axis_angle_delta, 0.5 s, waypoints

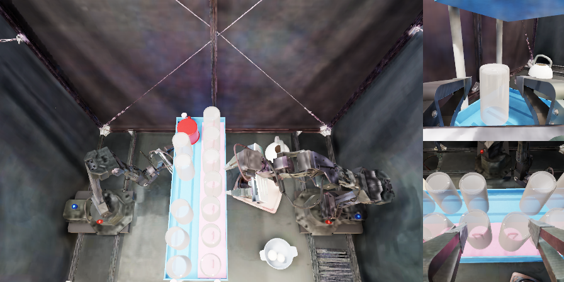R -2 -43 532, -2 82 -58, 100 3 1, 63. L 254 139 145, 61 -78 11, -79 -62 0, 62. Camera -208 -7 1213, 43 2 -90, 1 -100 -1

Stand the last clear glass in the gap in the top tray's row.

right position: 0.0 0.0 0.0; rotation: -0.90 -0.16 0.40 0.1; gripper: 6.3
left position: 0.4 -0.4 0.1; rotation: -0.95 -0.24 -0.22 0.9; gripper: 6.3
